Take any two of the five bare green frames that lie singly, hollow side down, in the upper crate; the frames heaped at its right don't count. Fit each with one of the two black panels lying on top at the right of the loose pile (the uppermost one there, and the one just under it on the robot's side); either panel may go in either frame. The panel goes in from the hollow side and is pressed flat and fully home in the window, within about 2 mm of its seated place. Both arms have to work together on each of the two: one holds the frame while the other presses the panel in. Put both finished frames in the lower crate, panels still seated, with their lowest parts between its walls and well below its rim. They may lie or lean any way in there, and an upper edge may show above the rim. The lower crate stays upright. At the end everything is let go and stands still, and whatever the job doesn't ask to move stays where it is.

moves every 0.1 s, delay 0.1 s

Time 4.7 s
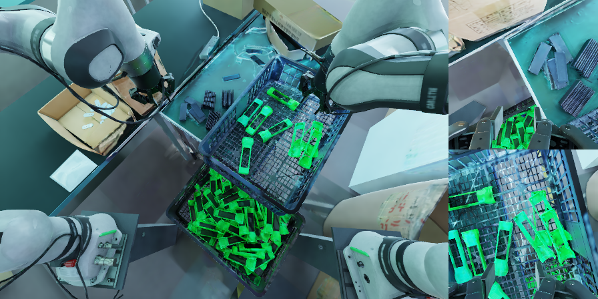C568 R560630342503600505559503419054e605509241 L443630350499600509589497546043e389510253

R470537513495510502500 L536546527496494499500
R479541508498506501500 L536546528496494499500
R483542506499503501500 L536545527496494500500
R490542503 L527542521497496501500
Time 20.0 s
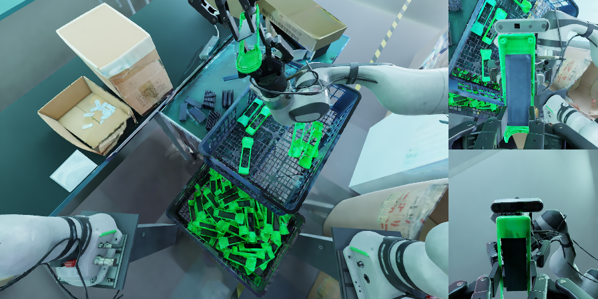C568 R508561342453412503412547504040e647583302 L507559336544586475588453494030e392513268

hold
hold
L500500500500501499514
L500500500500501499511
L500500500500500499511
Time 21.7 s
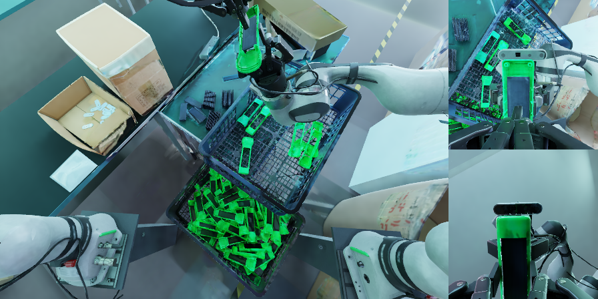C568 R508561342453412503412547503040e647583302 L507560342547588498588453495000e392510258

L506509502
L505508500
L505508500
L505509499
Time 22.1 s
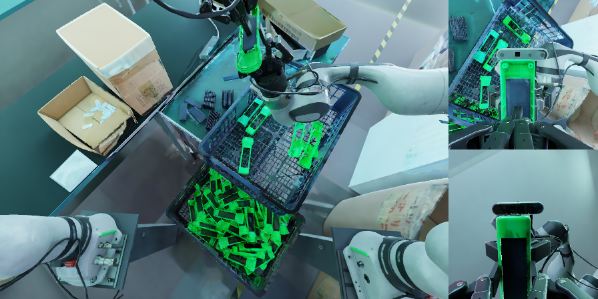C568 R509562342453412504412548504040e647583302 L509563343547588498588453495000e392510259

L506511499
L505509500
R499498499 L505509499
R499497499 L505508499
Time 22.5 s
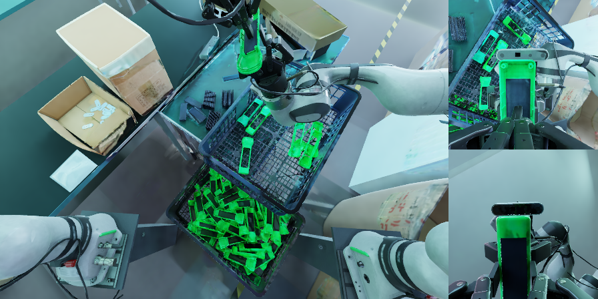C568 R509562343452412504412548504040e648583302 L510564343547588498588453495000e392511260

R498496499 L504507499
R498496498 L504507498
R498496498 L504507498
R498496498 L504507498
R498496498 L504507498
R498496498 L504507498
R498496498 L504507498
R498496498 L497494499
R498496498 L491482499
R499501497500500496490 L478476503499497502540
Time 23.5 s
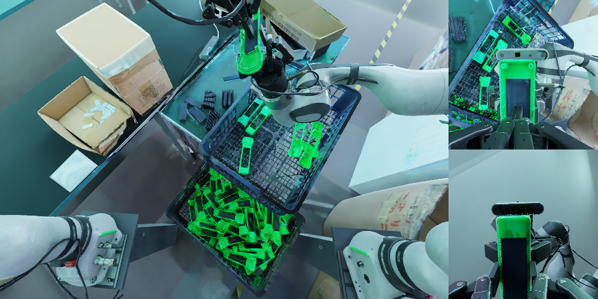C568 R509561342453412503412547504040e648582301 L509563343547588498588452495000e392510259

R503511499499501490490e511476492 L469478506499494504540
R511517496499501481490e527453479 L463500510497489506539
R512520491498500473490 L461517513496486507530
R513523489497500469490 L458528517497484509521
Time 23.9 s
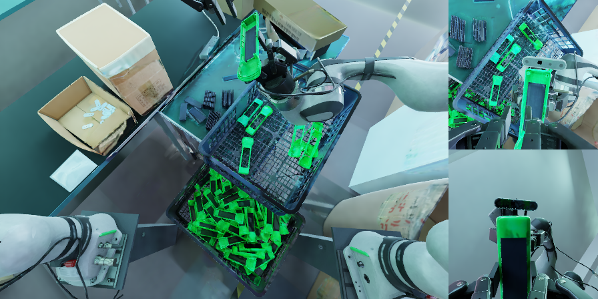C568 R509566340437423504423563504040e653571296 L496559346542591500591458508027e391509254

R514523488497500469490 L458525517497483509512
R512524488497500469490 L461524515497484509500
R511523489497500469490 L461526515497485509500
R509524486498500470490e480433444 L466530514497486509500
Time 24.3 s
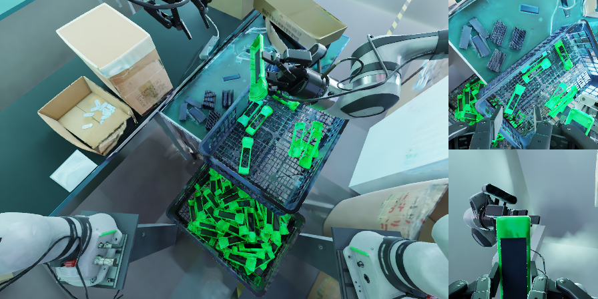C568 R514577336409459505459591502040e659543277 L479570353529596504590471532044e390508252

R508524484499500470490e472440444 L470531513497486508500
R502525480499499470490 L476536512498488506500
R500524478499499470490 L479538512498489506500
R497524474500498472490 L485542510498490505500
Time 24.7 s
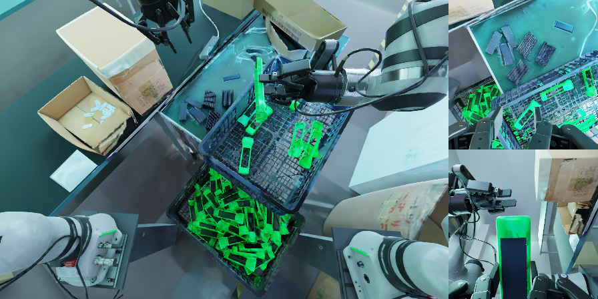C568 R515588328400502504503600502040e650521256 L466583358518598504585482550044e389509254

R494524471500498472490 L489542510498491505500
R488525466501497472490 L494547508499493504500
R484525464502497472490 L497549506499494504500
R480526460501496473490 L501551505500494503500
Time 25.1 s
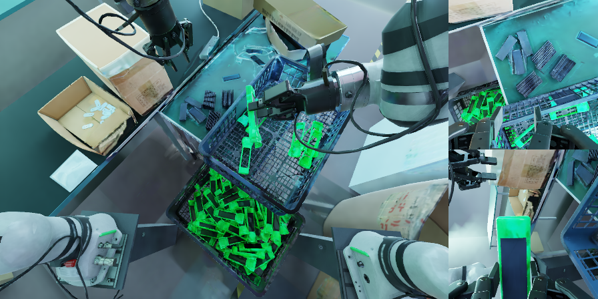C568 R509599312411546500546588507040e639512243 L462605361510599503578490562044e388511263

R478526458502496473490 L502552505499495503500
R473526456503496474490 L503553505499495503500
R470526453503496474490 L503553506499495503500
R469526452503495474490e459495491 L502552506500495503500
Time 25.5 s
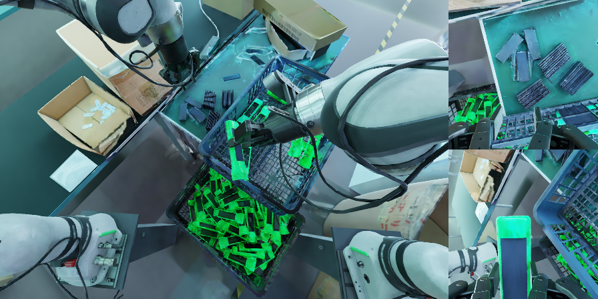C568 R499609295431573497572568514040e626508237 L462624362506600501574495567044e388515272

R469524455503495474490e459498496 L502552505500495503500
R469523454503495474490 L502551505500495503500
R467525454503495473490 L503552505500496503500
R470528461503494476490 L503548505500497502500
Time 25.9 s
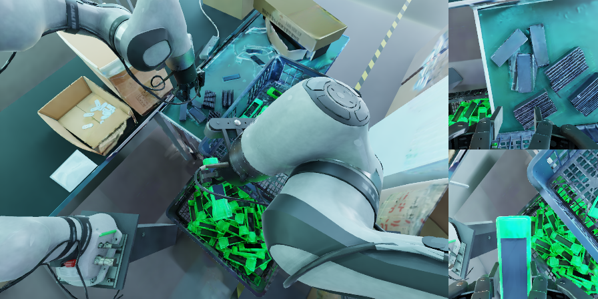C568 R486620272463593496589537525040e608507234 L462646363502600500569498573044e391522284

R473531467504494479490 L503545505500497502500
R478538474503493483490 L501537504
R481542478503491486490 L501533503
R487549489502490490490e449523481 L501524502
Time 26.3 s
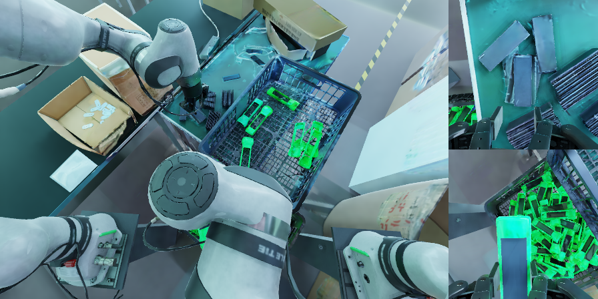C568 R475635256490600499592510538040e585513231 L463664364500600499566500575044e394530293

R491552493502489492490e452526476 L500520502
R495560499501488496490 L501512502
R496565507501488498490 L501508502
R500566512500489500490e461533488 L501503502
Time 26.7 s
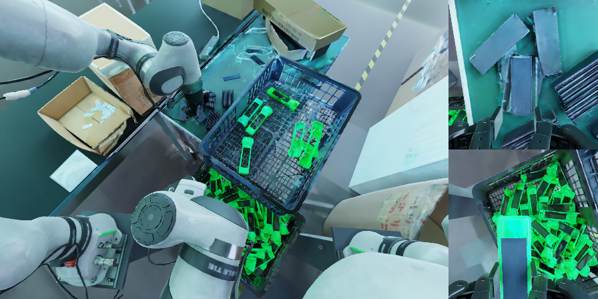C568 R472658252500600501584499554040e565524223 L463671364500600500566500575044e396533297

R499564507499489500490e462537484 L501502501
R497566504500491501490
R499567507500494500490
R500566509499497501490
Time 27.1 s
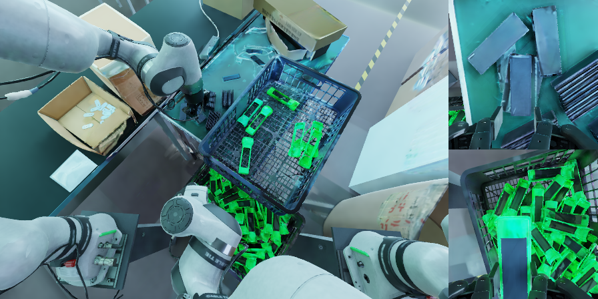C568 R473690255501600501574499568040e549542219 L463671364500600500566500575044e396534297

R497565507499498501490e470552492
R498567506e473558485
R496567503
R497562505
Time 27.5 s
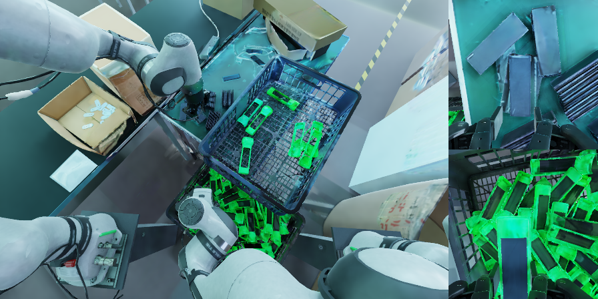C568 R473714255500600501572499569040e539560218 L463672364500600500566500575044e396534297

R498556510
R497544507e493546495
R497536503e496542484
R497522501
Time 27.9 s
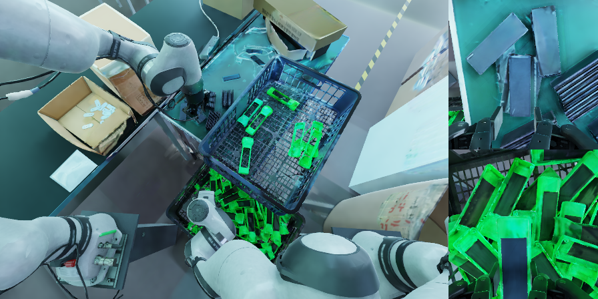C568 R473736257500600500572500569040e534579220 L463672364500600500566500575044e396534297

R499513503
R500504508
R499501505e500505497
Re501504493
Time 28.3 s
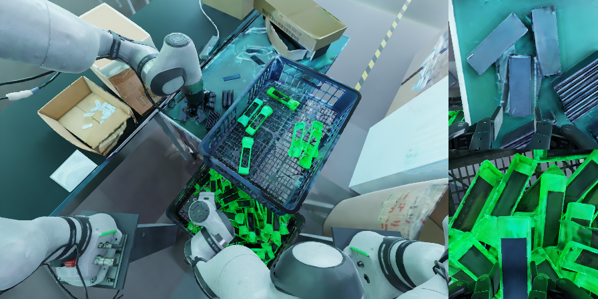C568 R473741257500600500572500569040e534586216 L463672364500600500566500575044e396534297

R501500502
R501500504
R501499506
R500499502
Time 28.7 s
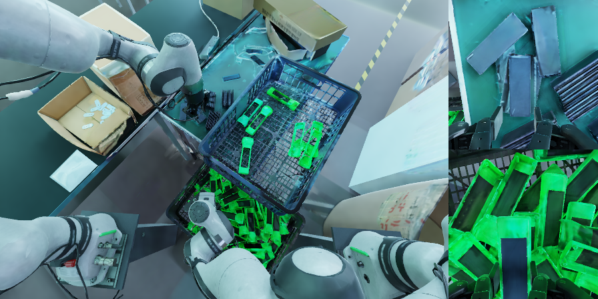C568 R473741258500600500573500569040e534587215 L463672364500600500566500575044e396534297

R499499498
hold
R501500502
hold
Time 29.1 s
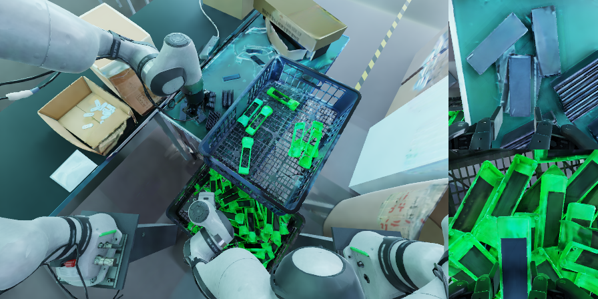C568 R473741258500600500573500569040e534587215 L463672364500600500566500575044e396534297

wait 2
R500503500
R500506500
R500508500
R499508500e502515487
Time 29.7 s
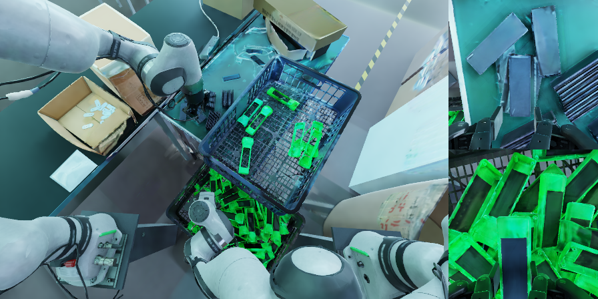C568 R473743258500600500572499569040e534588214 L463672364500600500566500575044e396534297

R498507500e503516484
R498506499
R499507499
R499507504
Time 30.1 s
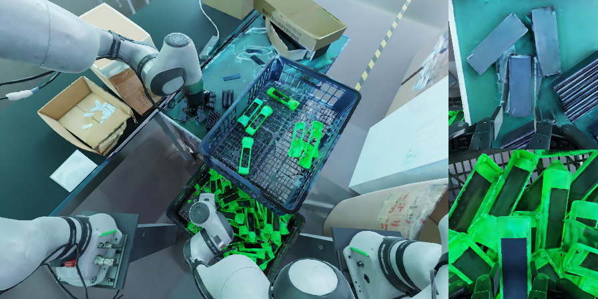C568 R473746257500600501572499569040e535594210 L463672364500600500566500575044e396534297

R498507502e502512495
R499507499e503513491
R499507499
R500506500
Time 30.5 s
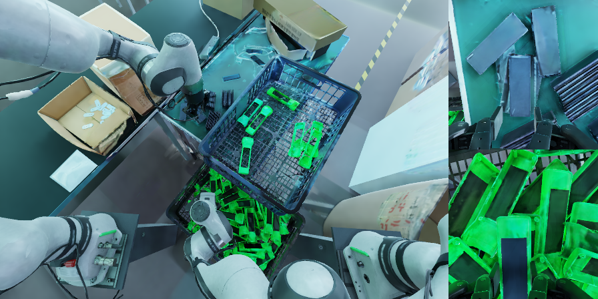C568 R473748258500600500572500569040e535597210 L463672364500600500566500575044e396534297

R500500500
R500500500
hold
hold
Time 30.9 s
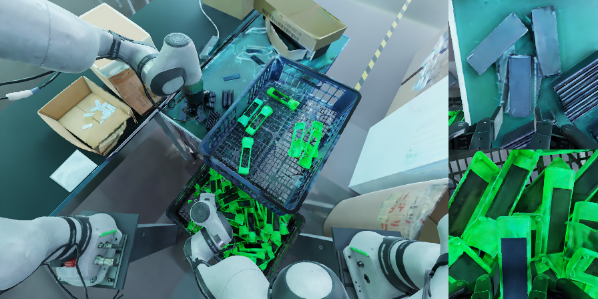C568 R473749257500600500572500569040e536598209 L463672364500600500566500575044e396534297

R500500500500500500514
R500500500500500500514
R500500500500500500514
R500500500500500500509
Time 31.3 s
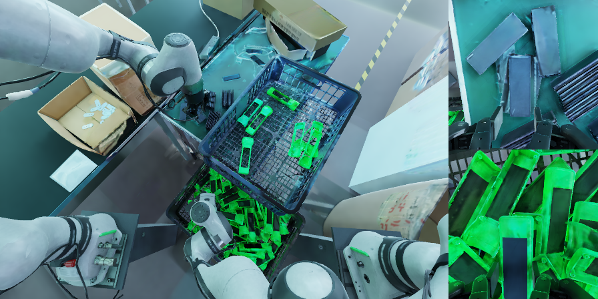C568 R473749257500600500572500569049e536598209 L463672364500600500566500575044e396534297

hold
hold
R500487500
R500473500
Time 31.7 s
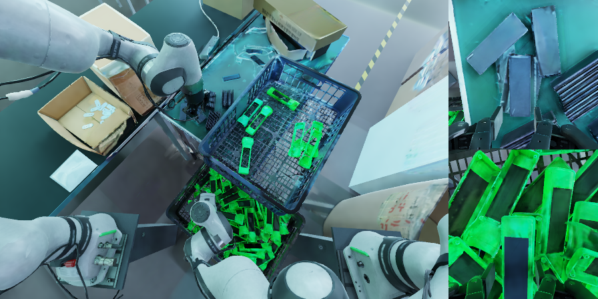C568 R473748257500600501572500569054e536596209 L463672364500600500566500575044e396534297

R501449499500501500500
R502437498500502499500e507452476
R504432498500504499500e511451474
R503434497500506499500
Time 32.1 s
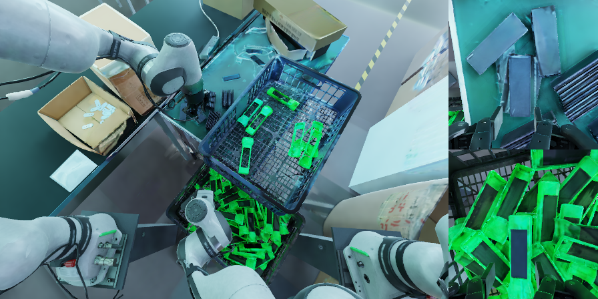C568 R472728258500600500574500567054e537581204 L463672364500600500566500575044e396534297

R504437497500507499500
R503436498500507499500
R503435498500507499500
R504435497501507499500
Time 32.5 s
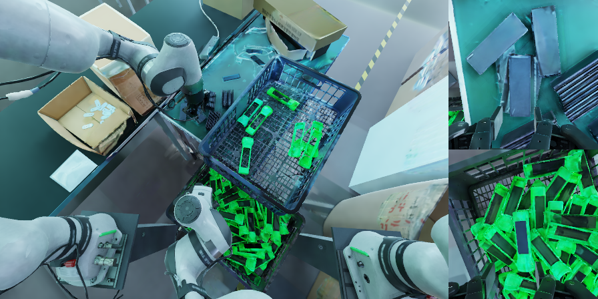C568 R472701257500600500581500559054e543562197 L463672364500600500566500575044e396534297

R504435497501507499500
R503435497500507499500
R504437499500507499500e525470489
R504438501500508499500e524474490
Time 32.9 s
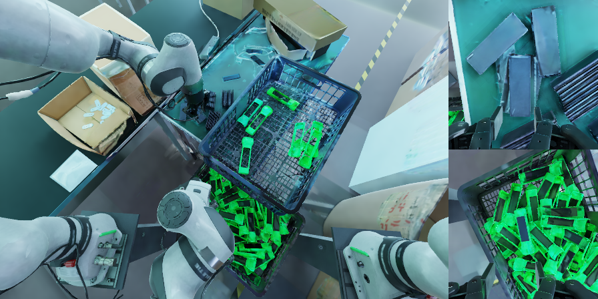C568 R472674256500600500586500551054e553547194 L463672364500600500566500575044e396534297

R508445504500508499500
R511450507500508499500
R517458517500509500500
R519463521500510500500
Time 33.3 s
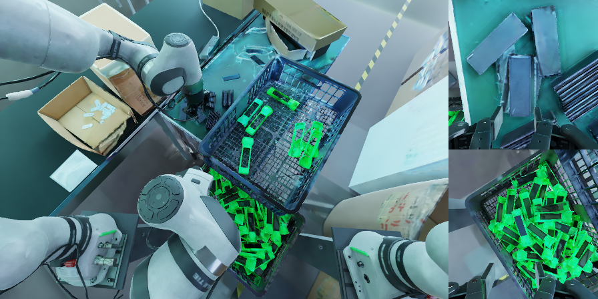C568 R474652259500600500592500539054e561537192 L463672364500600500566500575044e396534297

R524472526500511499500
R527477531500511499500
R532485538500512499500
R535490541500513500500
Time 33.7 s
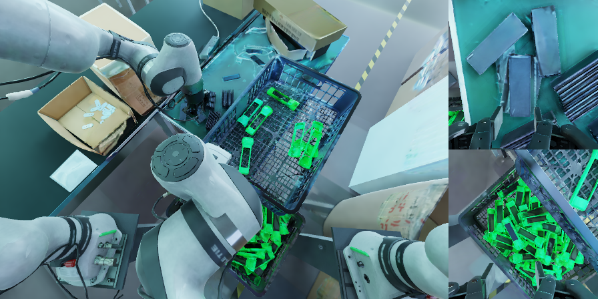C568 R484641272500600501597500524054e566531195 L463672364500600500566500575044e396534297

R537496546500513500500
R537498548500513500500
R537501550500513500500
R537501549500513500500
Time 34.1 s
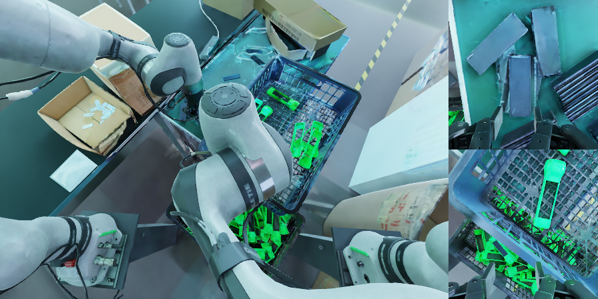C568 R499639292501600501600499504054e565529201 L463672364500600500566500575044e396534297

R531507542500512500500
R527513536500510500500
R517526525500506500500
R513534519500505500500
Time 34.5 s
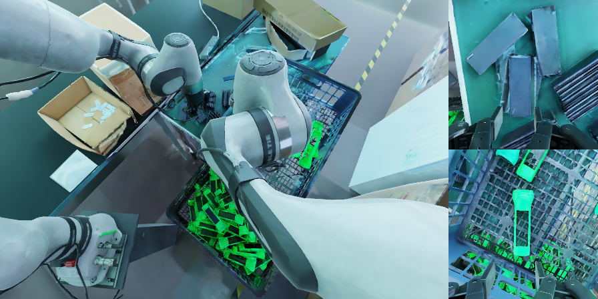C568 R512642309501600500599499487054e560530209 L463672364500600500566500575044e396534297

R505542509e479519509
R502545504e478522507
R498541501
R498534502
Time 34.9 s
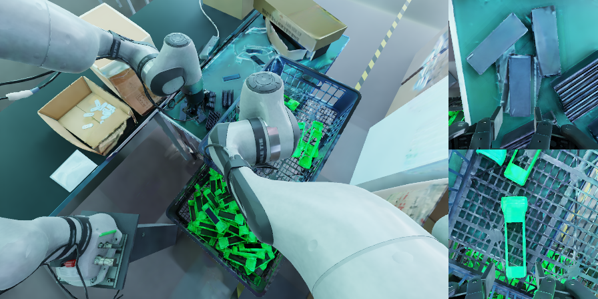C568 R515659312501600500599499484054e553537213 L463672364500600500566500575044e396534297

R498519502
R499513501
R499505500
R499502500
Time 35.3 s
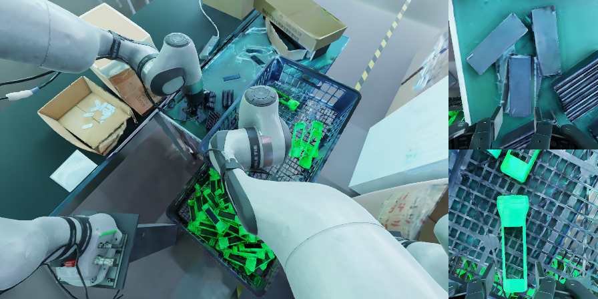C568 R515667313501600500599499484054e549541215 L463672364500600500566500575044e396534297

hold
hold
R499506501 L500503501
R499512502 L500506501
R499520503 L500511501
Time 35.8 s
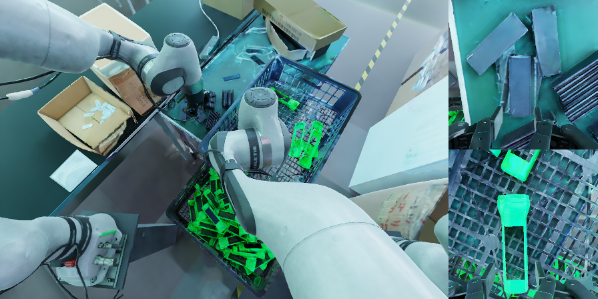C568 R514669313500600500599500484054e548542216 L463672364500600500566500575044e396535297

R498523503 L501513500
R498522503 L501512501
R498519503 L501510501
R498513502 L501506502
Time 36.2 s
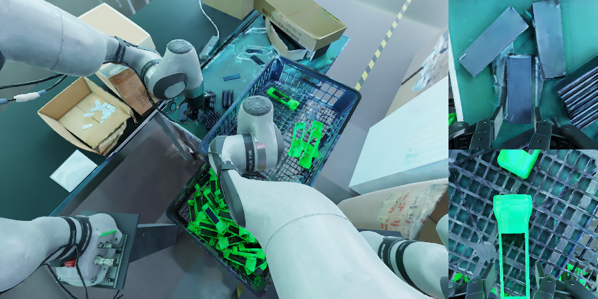C568 R514677313501600500599499484054e545547218 L463677364500600500566500575044e397537299

R498508501 L501504501
R499503500 L501502501
R500502500 L500502500
R500502500501500500460 L500501500500499499460
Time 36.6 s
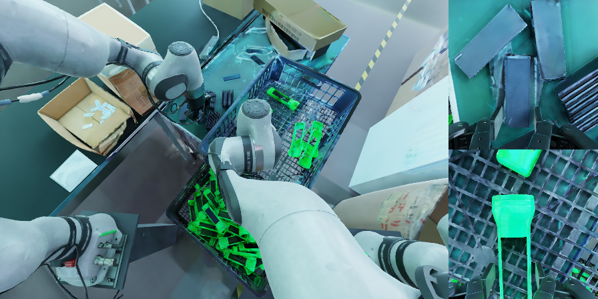C568 R514680314501600500599499484054e544549219 L463679365500600500566500575044e398538300

R500502500501500500460 L500501500500499499460
R500501500500500500460 L500500500500500500461
R500500500500500500460 L501501499500500500470
R500500500500500500460 L500501499500500500470
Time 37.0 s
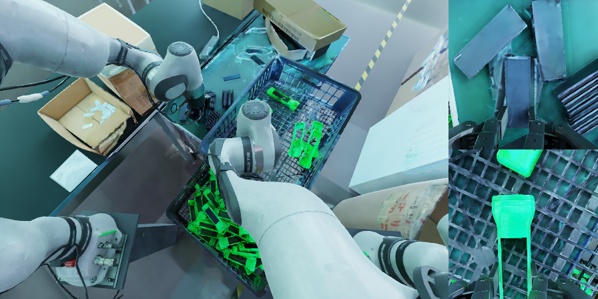C568 R514680314501600501599500484040e544549219 L463679365500600500566500575030e398538300

R500500500500500500460 L500501500500500500470
R500500500500500500460
R500492500 L499496500
R500483500 L499491500
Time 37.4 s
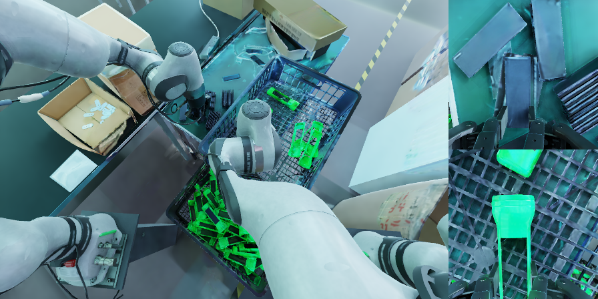C568 R514680314500600501599500484040e544548219 L463679365500600500566500575030e398538300

R500461499500500501490 L499477500
R501446498500500502490 L500466499
R500442501500499510490 L501458496499502499490
R499448504501498517490 L501457494499504497490
